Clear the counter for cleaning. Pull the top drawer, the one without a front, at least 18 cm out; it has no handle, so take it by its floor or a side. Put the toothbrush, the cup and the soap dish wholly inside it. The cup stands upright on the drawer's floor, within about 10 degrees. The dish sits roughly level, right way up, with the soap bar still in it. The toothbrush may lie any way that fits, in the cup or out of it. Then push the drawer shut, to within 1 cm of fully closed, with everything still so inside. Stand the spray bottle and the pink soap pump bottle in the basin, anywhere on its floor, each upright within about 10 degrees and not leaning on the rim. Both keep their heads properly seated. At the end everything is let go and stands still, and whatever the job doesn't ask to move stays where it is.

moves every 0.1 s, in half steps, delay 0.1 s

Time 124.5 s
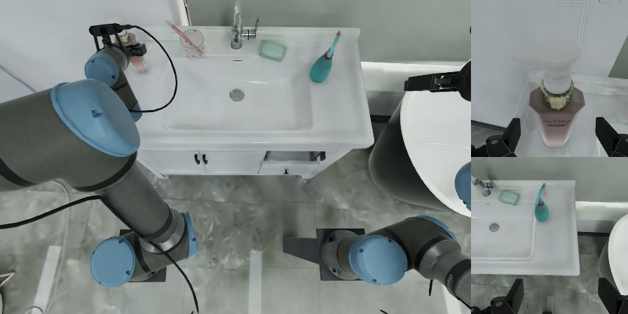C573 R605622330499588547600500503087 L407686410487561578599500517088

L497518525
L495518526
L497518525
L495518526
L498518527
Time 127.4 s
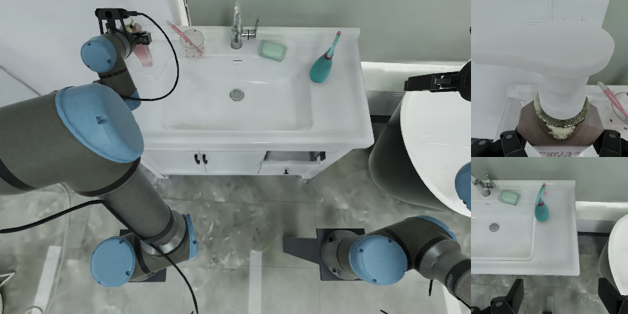C573 R605622330499588547600500503087 L418678417500561579600499500070

L526476494501510502490
hold
hold
hold
hold
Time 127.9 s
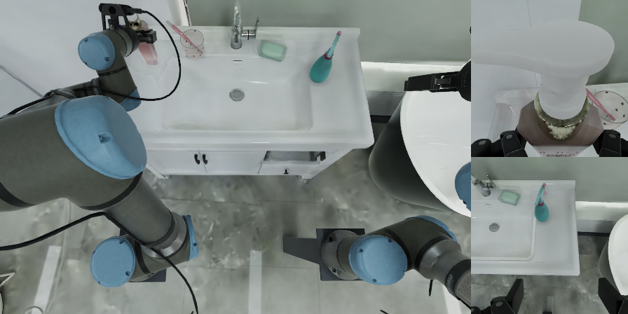C573 R605622330499588547600500503087 L423674415505561579600500494070

hold
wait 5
L521516498500504500490
L576556491500516500490
L654610474498532501490
L718656446497544499490
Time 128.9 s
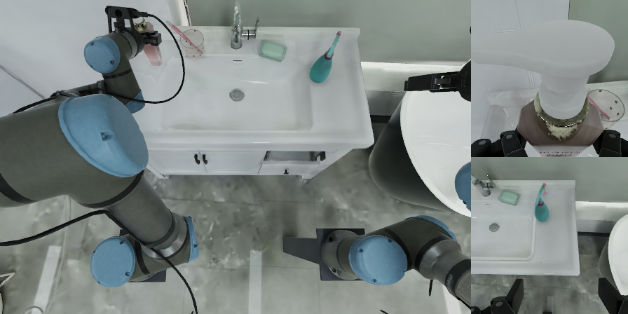C573 R605622330499588547600500503087 L431678415509560579599501488070

L752674413497552499490
L666618430499536498490
L661608413498536501490
L654600396500536500490
L687620366498544501490
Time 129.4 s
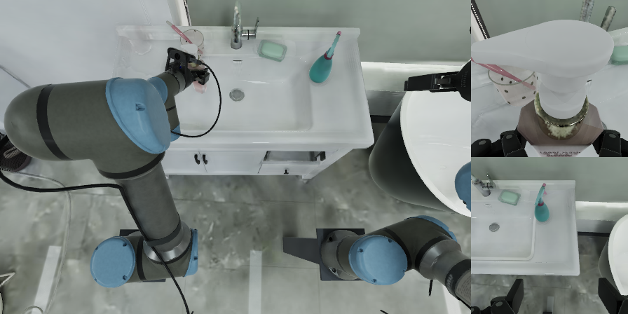C573 R605622330499588547600500503087 L473707399534560572591500458070

L616574403500528500490
L552534453498512501490
L512512487
L499506498
hold
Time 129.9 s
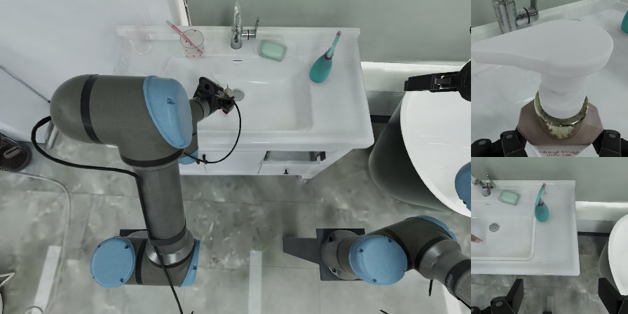C573 R605622330499588547600500503087 L493719384545561566582500443070

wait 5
L499512498
L499520498
L500524500
L501522502
L501522502
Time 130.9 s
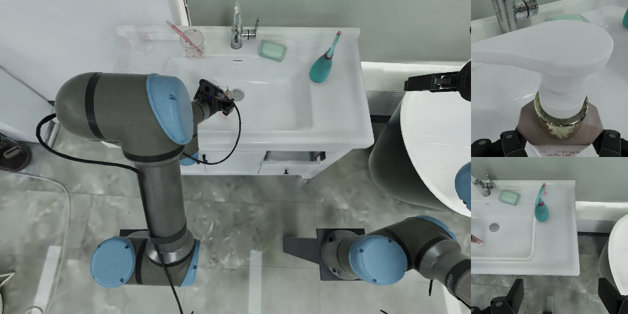C573 R605622330499588547600500503087 L493723383545561565582500443070

L501524502
L501520502
L501516502
L500510500
L500508500
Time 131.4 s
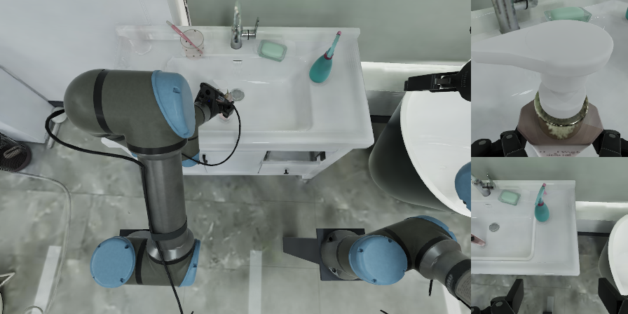C573 R605622330499588547600500503087 L493727383545561565583500444070

L501504502
L501502502
L499500503502500499519
L501500502502500499519
L501500502502500499519
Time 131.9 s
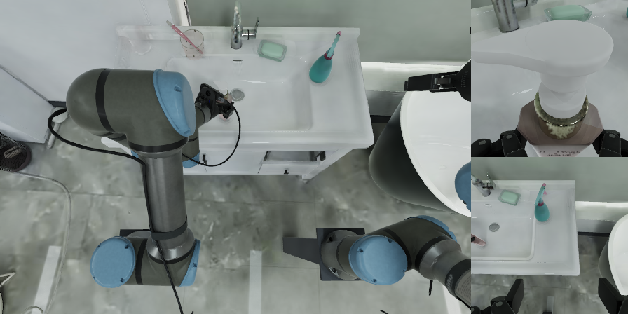C573 R605622330499588547600500503087 L493728383545561566583500444072

L500500500500500500514
hold
hold
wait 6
L485476480
L470454458
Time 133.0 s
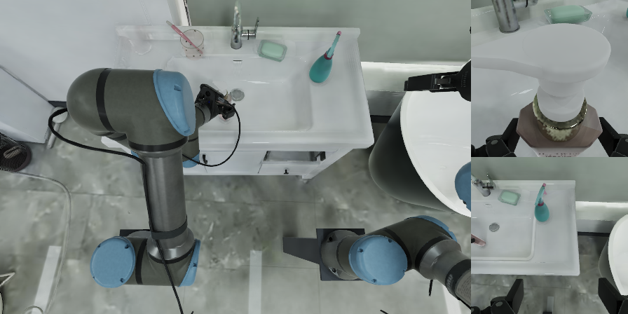C573 R605622330499588547600500503087 L493728383545561566583500444088

L465438441
L470440441
L492438438504494498482
L508434434505488496482
L534432430507482495460
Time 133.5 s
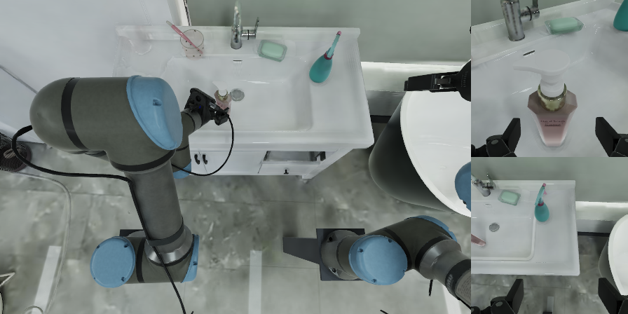C573 R605622330499588547600500503087 L488715370544560567584500445080

L543430431507480495474
L554430431509480496460
L554430431511478495469
L555432428511478495460
L553432429509478494464
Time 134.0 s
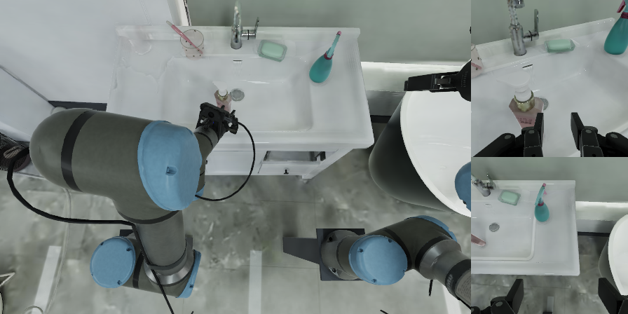C573 R605622330499588547600500503087 L498699355534553577591501459030

L535456453505488496477
L516482481501496497491
hold
hold
hold
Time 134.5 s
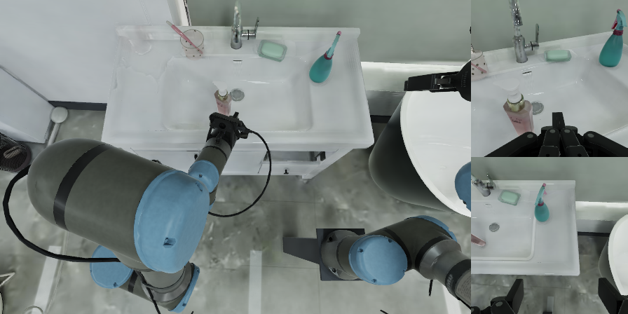C573 R605622330499588547600500503087 L503692348530550581594500466000

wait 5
L507508495
L527528482498498501500
L554558463496498500500
L581586439
L592610413496500500500
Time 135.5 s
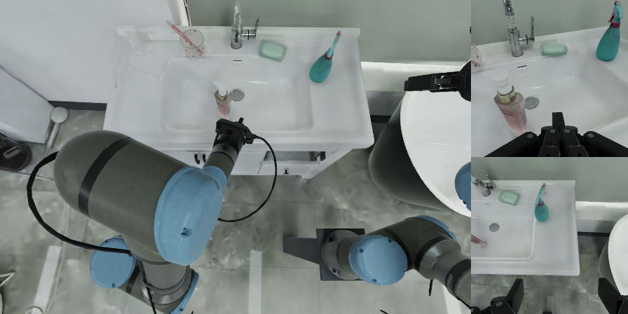C573 R605622330499588547600500503087 L509699343529552581594499467000

L595624388
L585630368
L569628357
L548616357503500501500
L528598372504502500500
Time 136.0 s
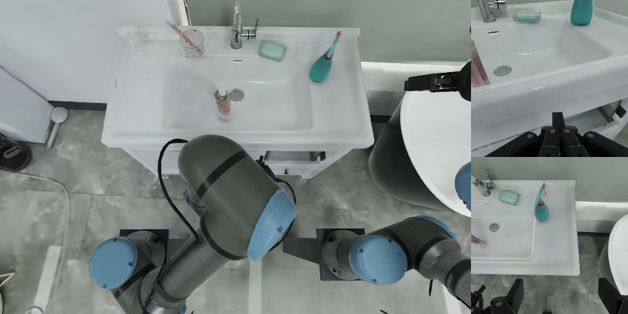C573 R605622330499588547600500503087 L528727316529553580594499467000

L512574398506502500500
L503546434
L501520470
L501504493
hold
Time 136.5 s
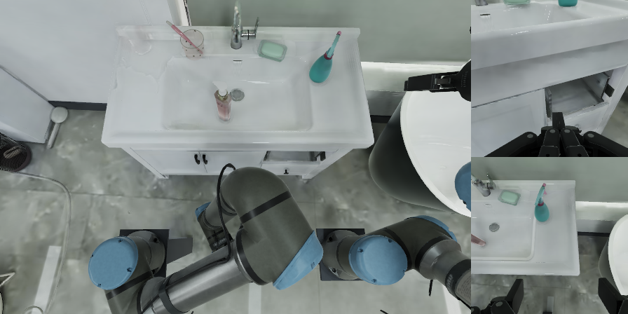C573 R605622330499588547600500503087 L530739299530551581594500466000

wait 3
L504504505
L517520515
L537542528
L557566544
L574584559
L581600573
